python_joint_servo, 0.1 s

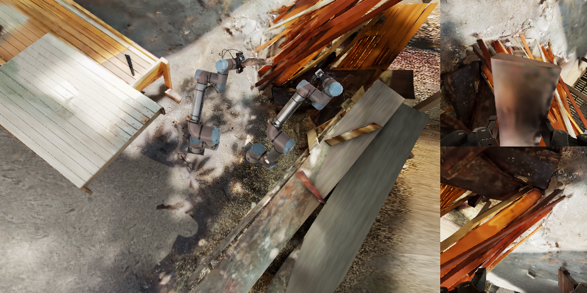R joints -124 -91 -36 -96 120 -49, 397 -550 489, 81 6 -58, -30 89 -34, 88. L joints -93 -76 -65 -76 63 75, 440 -1 429, 68 -51 -53, 69 21 69, 56. Camera -804 84 1822, 37 -1 -93, 16 -98 8
right.servo_j([-2.167, -1.585, -0.631, -1.669, 2.093, -0.849])
right.gripper.move(0.088)
left.servo_j([-1.627, -1.335, -1.133, -1.319, 1.092, 1.301])
left.gripper.move(0.056)

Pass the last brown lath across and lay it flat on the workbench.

right.servo_j([-2.124, -1.585, -0.629, -1.674, 2.097, -0.880])
left.servo_j([-1.627, -1.335, -1.134, -1.318, 1.091, 1.302])
left.gripper.move(0.016)
